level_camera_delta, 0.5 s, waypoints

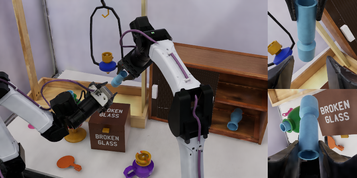R -37 559 933, -30 73 61, 67 62 -41, 27. L -87 610 916, 68 -29 68, 68 59 -43, 45. Camera 884, 0 55 83, 100 0 0

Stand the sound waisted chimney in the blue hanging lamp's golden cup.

R499506498498500499487 L500500500500500500501
